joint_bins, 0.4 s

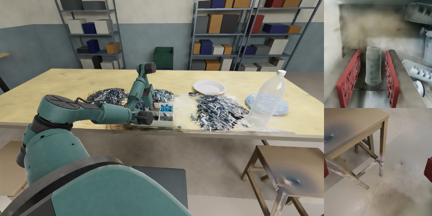R joints 118 -90 74 76 -9 -51 -158, 661 -410 -67, 81 -1 -58, -3 -100 -2, 86. L joints -139 -77 66 -67 -2 114 73, 560 629 18, 14 -16 -98, -75 -66 0, 21. Base. Head 47 36. Camera 88 43 574, 55 59 -59, 72 -69 -1

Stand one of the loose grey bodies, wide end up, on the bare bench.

128 128 128 128 128 128 128 255 128 129 128 128 128 128 129 55 128 128 128 128 128
